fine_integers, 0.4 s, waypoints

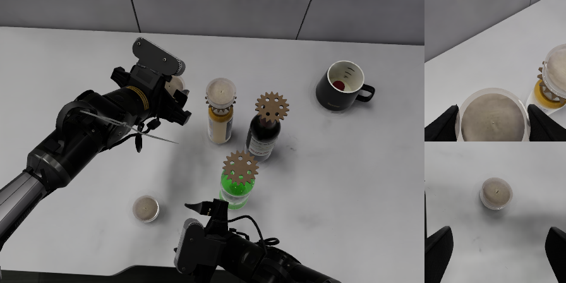R 188 52 130, 33 66 -67, 94 -18 29, 77. L 424 100 236, 63 -28 -73, -50 -86 -10, 56. Camera 96 -1 865, 34 2 -94, 7 -100 0
18812,5229,13016,-19302,-18045,-10975,7674,42357,10025,23577,27207,-7838,11166,5587

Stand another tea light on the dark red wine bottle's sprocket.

22996,13671,6957,-21344,-13030,-9884,7817,33552,-1813,33386,23772,-9962,11102,1488
